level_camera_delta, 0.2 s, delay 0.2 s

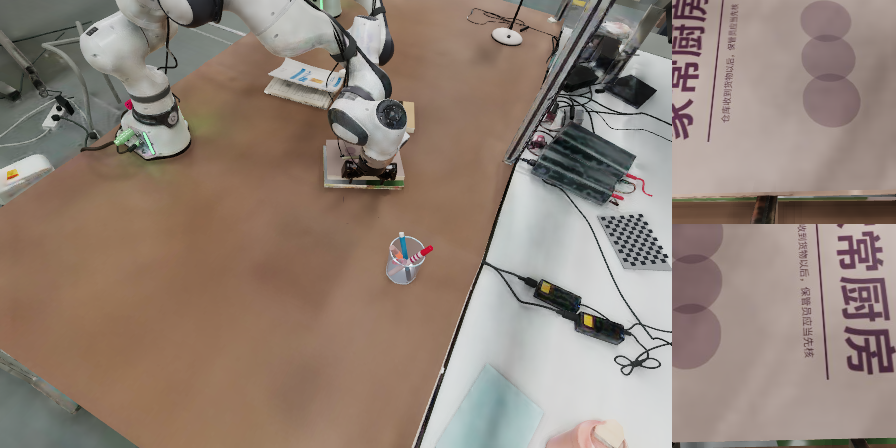R 152 851 804, -1 94 33, 100 0 3, 88. L 144 848 990, 2 82 -57, -100 0 -4, 0. Camera 881, 6 80 60, 100 -8 0

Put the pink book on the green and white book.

R501517511502499501500 L502509492497500499501
